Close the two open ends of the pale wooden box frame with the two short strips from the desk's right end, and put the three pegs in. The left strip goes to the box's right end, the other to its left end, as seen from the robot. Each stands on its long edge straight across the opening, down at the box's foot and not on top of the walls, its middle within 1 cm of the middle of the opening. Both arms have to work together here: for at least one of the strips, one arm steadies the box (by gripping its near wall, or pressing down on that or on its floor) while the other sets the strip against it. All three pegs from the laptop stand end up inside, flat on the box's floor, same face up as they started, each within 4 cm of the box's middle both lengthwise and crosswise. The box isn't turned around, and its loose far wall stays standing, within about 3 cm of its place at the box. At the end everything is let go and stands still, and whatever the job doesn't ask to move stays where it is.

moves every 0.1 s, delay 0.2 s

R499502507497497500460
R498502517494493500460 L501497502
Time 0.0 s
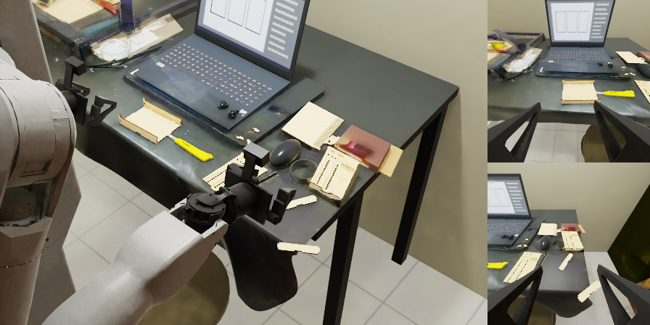C543 R517720467560534573577500437089e412714348 L418727545557540572578501438089e322712419

R496504529488488500460 L501496502
R499503537485485499472 L500497501
R499504543483482500488 L500498501
R501504544482482499500 L501498501
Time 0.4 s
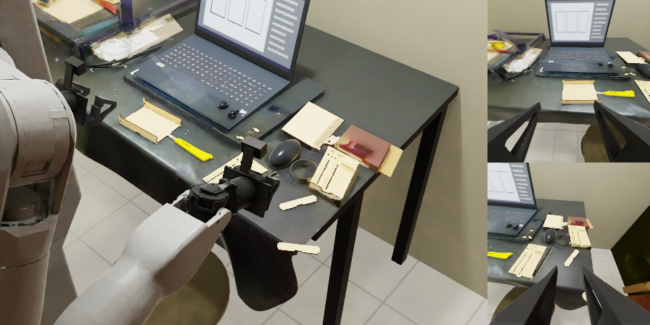C543 R514723474550545574584495446035e421716349 L418727545557540572578501438089e322712419

R501504546481481499500 L501498501
R500506548483479498500e588498529
R504503534489485498500e561497523
R507499521493491497500e520503526
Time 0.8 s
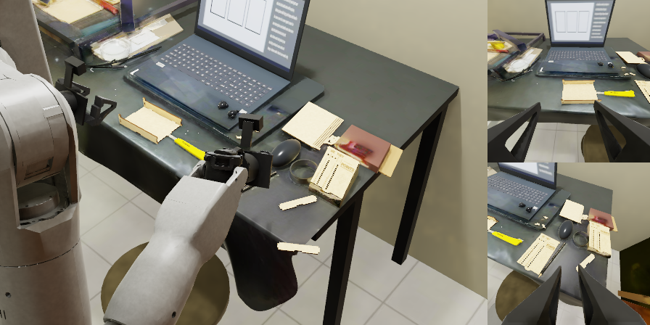C543 R510727489532562572594488469027e444719355 L418727545557540572578501438089e322712419

R509495508495499498500
R499501519491495501500
R482512538483486506500e458512593
R486513551477481505500e491505600
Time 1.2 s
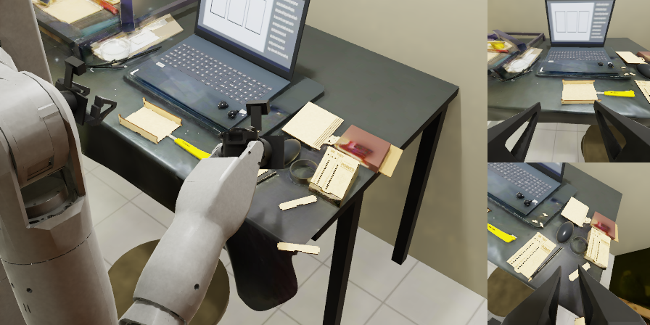C543 R515726494528568568596480481027e453720366 L418727545557540572578501438089e322712419

R493510560473478504500e523497601
R493507567471475503500e548488598
R492509569469473503500e563479594
R491510570467471503500e568471595
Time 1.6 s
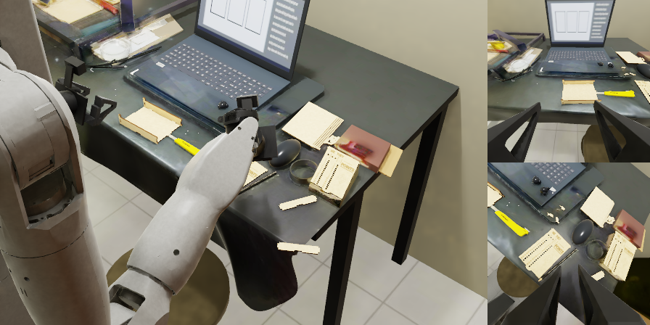C543 R509732504514580558599483500027e448722385 L418727545557540572578501438089e322712419

R493510571465470502500e568462601
R494513571465469502500e562456604
R496515571464469501500e556449608
R498521560468473501500e542453596
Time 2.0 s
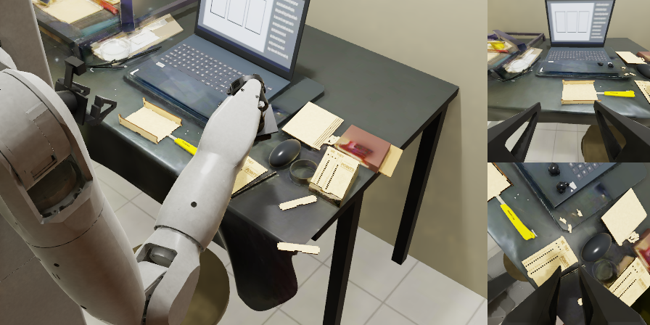C543 R506737518501591542597489523027e459718402 L418727545557540572578501438089e322712419

R499527550472477500500e530458583
R501526537478483500500e519467565
R502523526485488499500e510476546
R502514516493494499500e503486526
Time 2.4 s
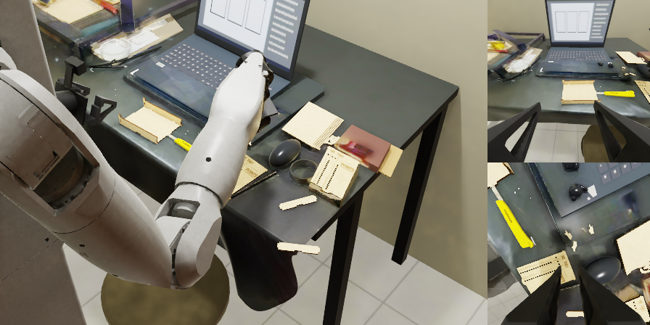C543 R504744530493598520590498543027e468711420 L418727545557540572578501438089e322712419

R501504507
R499504501
R501504500
R501503500
